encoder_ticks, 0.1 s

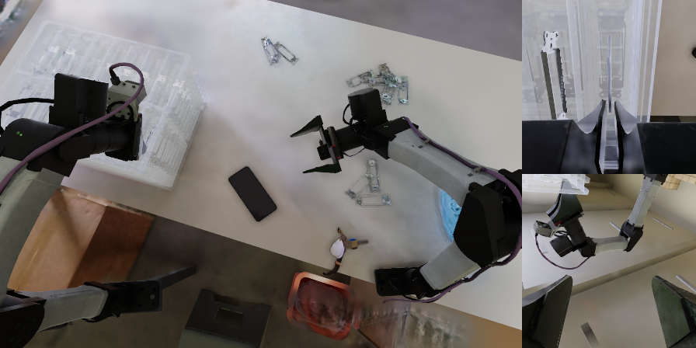R joints 20 113 75 -19 -77 112, 326 -96 207, -22 96 -19, -94 -26 -21, 86. L joints -18 96 94 -60 1 1, 360 284 214, 45 -15 -88, -33 -95 0, 8. Camera 126 12 788, 25 -1 -97, -6 -100 0
2278,3339,2902,1837,1176,3317,86,1846,3136,3114,1370,2055,2062,8

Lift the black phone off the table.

2278,3339,2902,1837,1176,3317,87,1844,3155,3191,1308,2054,2060,7
